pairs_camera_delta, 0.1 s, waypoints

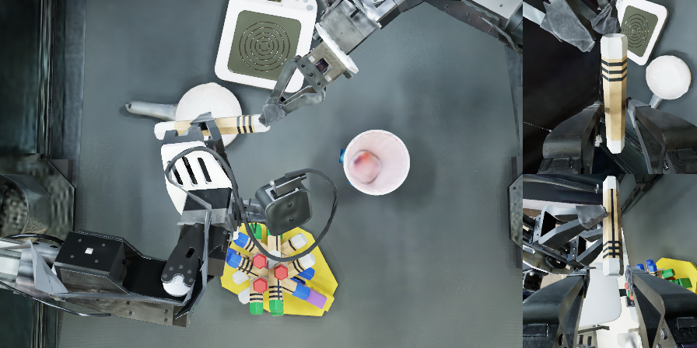R 10 -69 567, -74 60 31, 16 -28 94, 33. L -60 -52 586, 10 -72 69, 19 69 70, 22. Camera 863, -6 -7 -100

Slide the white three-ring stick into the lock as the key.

R: position x=-9 y=+4 z=+9 rotation rx=-0.4 ry=+0.2 rz=+0.3 grip=+1 | L: position x=+0 y=-1 z=+0 rotation rx=-0.4 ry=-0.2 rz=+0.1 grip=-22
